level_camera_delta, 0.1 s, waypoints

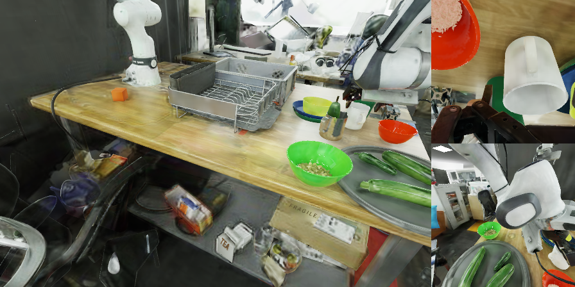R 529 327 768, 13 88 47, -96 -1 28, 88. Camera 407, 1 54 84, 100 -2 0

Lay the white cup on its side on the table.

R500514515502499499500
